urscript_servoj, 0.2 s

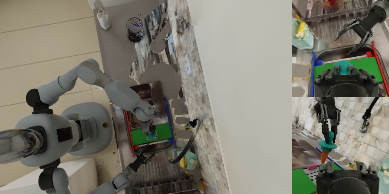R joints -69 36 15 108 26 3 -13, 555 -201 114, 82 56 -8, 55 -74 38, 63. L joints 134 75 -86 -72 -74 20 46, 557 -120 149, 6 -53 -84, -98 13 -15, 27. Camera 537 16 1456, 3 9 -100, 98 -19 1
servoj([-1.1995, 0.6252, 0.2557, 1.8793, 0.4604, 0.0572, -0.2200]) # right
rq_move(98) # right
servoj([2.3466, 1.3138, -1.4932, -1.2592, -1.2841, 0.3530, 0.8037]) # left
rq_move(188) # left

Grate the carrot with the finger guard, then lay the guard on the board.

servoj([-1.2921, 0.5915, 0.3075, 1.9665, 0.4720, -0.0150, -0.1216]) # right
rq_move(95) # right
servoj([2.3738, 1.3454, -1.5050, -1.2074, -1.3040, 0.3972, 0.8560]) # left
rq_move(255) # left
